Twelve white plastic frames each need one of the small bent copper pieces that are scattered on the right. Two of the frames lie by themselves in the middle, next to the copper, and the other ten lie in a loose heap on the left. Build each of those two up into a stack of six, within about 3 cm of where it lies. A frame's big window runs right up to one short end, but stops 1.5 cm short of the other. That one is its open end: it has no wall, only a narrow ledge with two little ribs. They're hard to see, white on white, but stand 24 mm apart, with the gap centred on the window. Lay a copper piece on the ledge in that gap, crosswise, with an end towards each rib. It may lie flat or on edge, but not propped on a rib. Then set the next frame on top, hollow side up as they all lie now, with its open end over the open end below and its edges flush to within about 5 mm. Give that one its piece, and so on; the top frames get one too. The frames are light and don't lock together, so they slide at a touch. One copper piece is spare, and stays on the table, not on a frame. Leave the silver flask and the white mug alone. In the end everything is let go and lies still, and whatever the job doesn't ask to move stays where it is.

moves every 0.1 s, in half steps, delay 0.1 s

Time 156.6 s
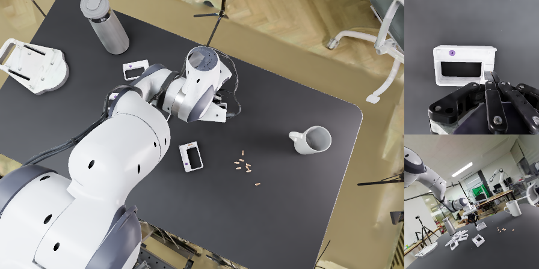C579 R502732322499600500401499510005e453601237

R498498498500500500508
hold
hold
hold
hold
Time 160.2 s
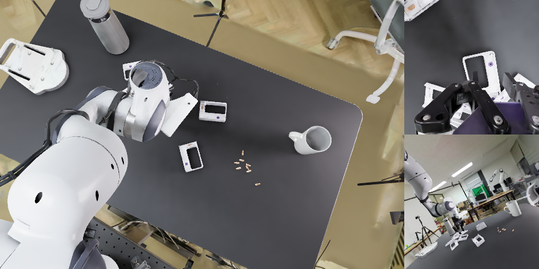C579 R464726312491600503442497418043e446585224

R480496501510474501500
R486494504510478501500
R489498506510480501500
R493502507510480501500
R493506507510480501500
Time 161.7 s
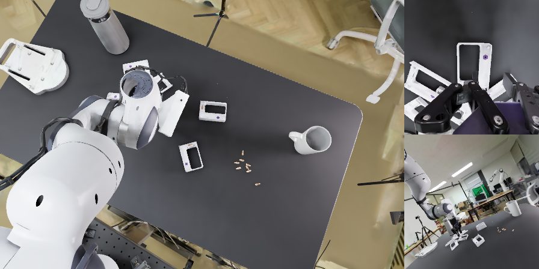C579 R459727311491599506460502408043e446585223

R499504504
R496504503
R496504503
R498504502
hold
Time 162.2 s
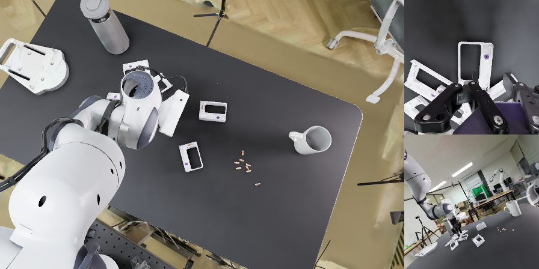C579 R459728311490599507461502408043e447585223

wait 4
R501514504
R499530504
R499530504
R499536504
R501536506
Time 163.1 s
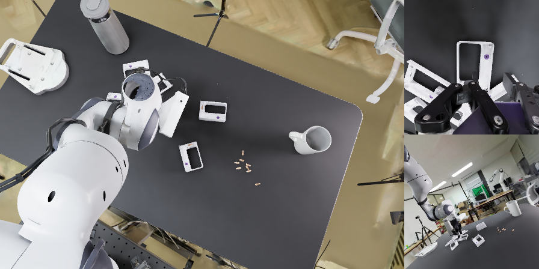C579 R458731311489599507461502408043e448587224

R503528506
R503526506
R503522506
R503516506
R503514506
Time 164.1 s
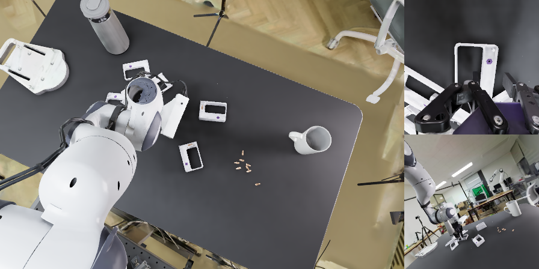C579 R458737312489599507462502408043e451590228

R503512504
R503510504
R503508504
R504504501
R504504501
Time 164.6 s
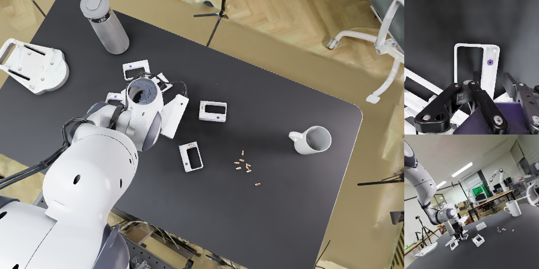C579 R457739312489599507462502408043e451591228

R504502501
R504502501
hold
hold
R500500500500502500460
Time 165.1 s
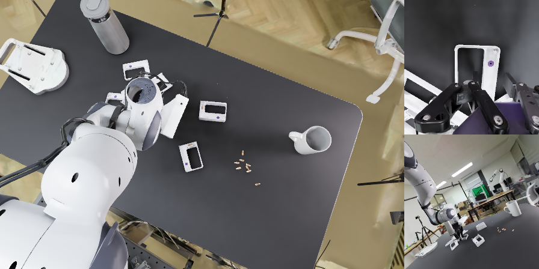C579 R458739312490599506461502408043e451591229

R502500500500502500460
R502500500500502500460
R502500500500500500469
R500500500500500500478
R498500500500500500479
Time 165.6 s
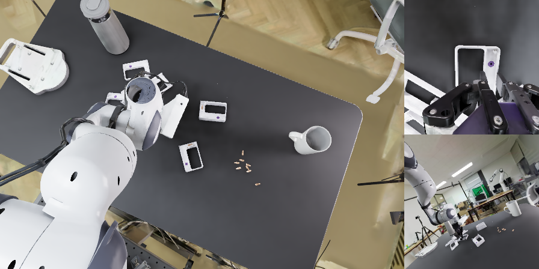C579 R458739312490599507460502408021e450591229

R498500500500500500479
R498500500500500500479
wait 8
R500492498
R502484498
R502462498500504500490
R503442495498510500490
R513416480496526499490
R521398461492538501490
R533412435490546501490
R544434411490548501490
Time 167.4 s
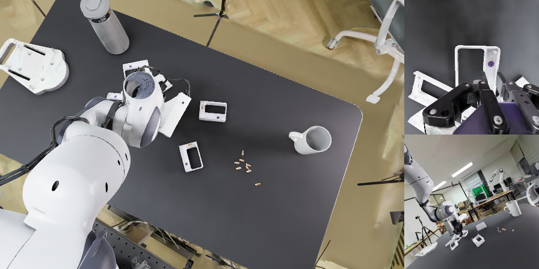C579 R461731313493599507449503414021e448587226

R536460412490538501490
R540478406490538501490
R542486405490540501490
R533486417492536501490
R539486414492538501490
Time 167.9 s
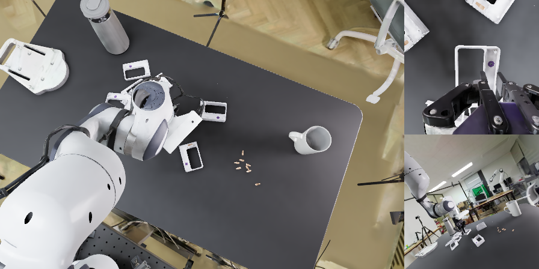C579 R471726300495600504428500431021e444581218

R540484412494542499490
R534484423496536501490
R537484420496538499490
R538486422498538498490
R536488426498536498490
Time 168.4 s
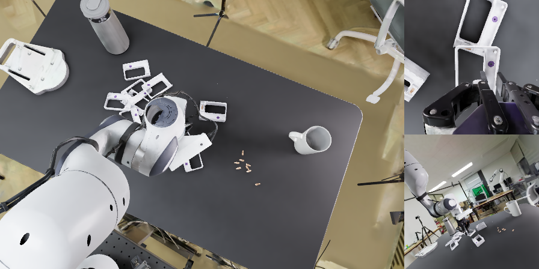C579 R480726288498600501414499449021e444579214

R529494433498532498490
R523500444498528500490
R516504453500524500490
R511504460500520500490
R507504465500516500490
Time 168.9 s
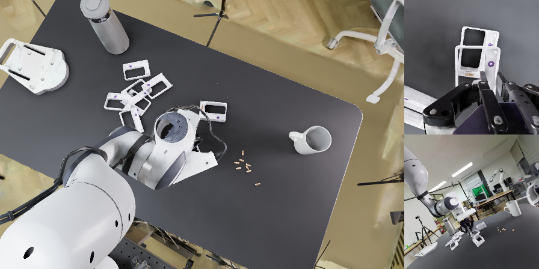C579 R486727280499600500407499464021e444578212

R504502471500512500490
R503504477500512500490
R502508482500510500490
R500514484500510500490
R498518484498510500490
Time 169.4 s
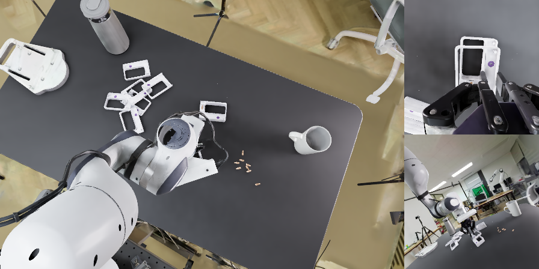C579 R487728278500600500404500471021e444578212

R498516486498508500490
R496512488
R497506492
R497504492
R497502492
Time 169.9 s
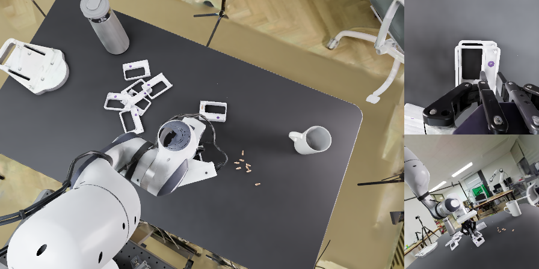C579 R487730277499600500403500474021e445579213

R497502492
R497502492
R497502494
R497500496
hold
hold
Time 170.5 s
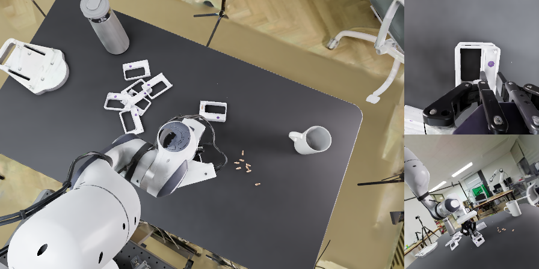C579 R487730276499600500403499475021e445579213

hold
R502504500
R502510498
R502510498
R500514498
R500516500
R500516502
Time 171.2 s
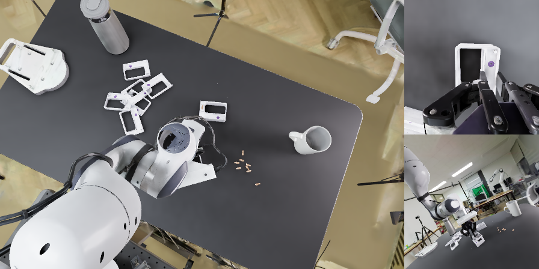C579 R487731276500600500403500474021e445579213

R500516502
R500514502
R502512502
R503512504
R503510504
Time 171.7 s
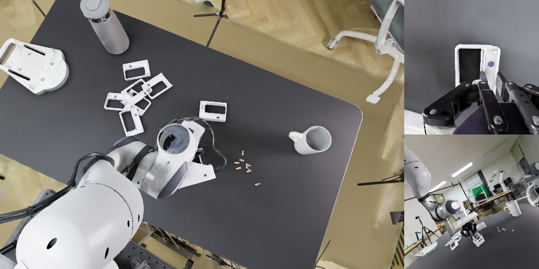C579 R487733275500600500403500474021e446580214

R503508504
R503506504
R503506504
R503504504
R503504504
R503502506
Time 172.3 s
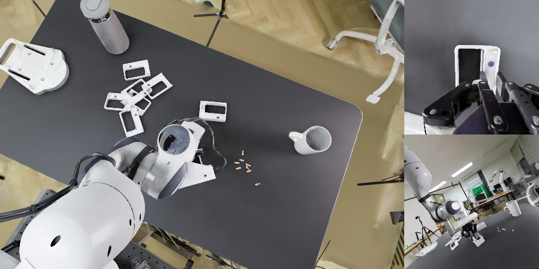C579 R487734275500600500403499475021e447580215

R503502504
hold
hold
R500500500502500500524
R500498500502498500524
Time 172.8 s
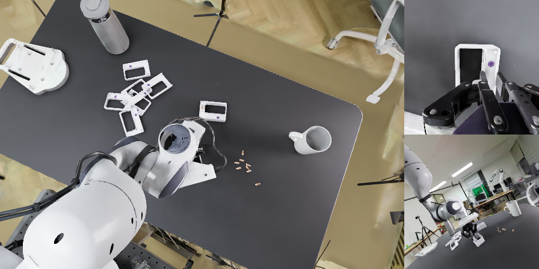C579 R487734276500600500403499475021e447581215

R500498500502498500524
R498498498500498500516
R498500498500498500507
hold
hold
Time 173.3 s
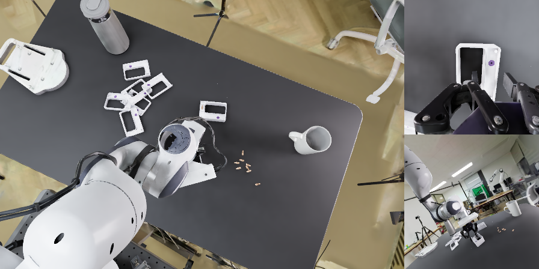C579 R487734276500600500403500474045e447581215

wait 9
R500490500
R500482500
R508464501500504500475
R518448502500506500475
R545450502500512502478
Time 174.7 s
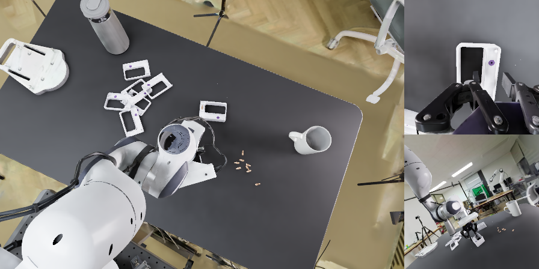C579 R488733277501600501404501474032e447580214

R571456502498516502487
R585468504499518504500
R596482507499518504500
R598492511497520506500
R601502514497520506500
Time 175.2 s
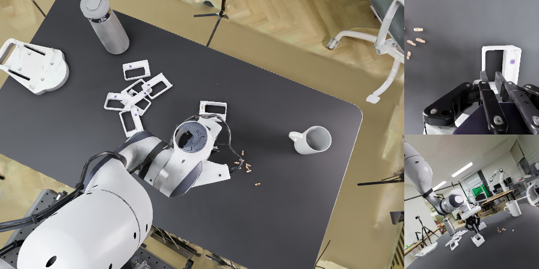C579 R502726277502600501402503482019e448580212

R575510514497514506500
R575512516499514506500
R579512517499516506500
R591508518499518506500
R575506514499516506500
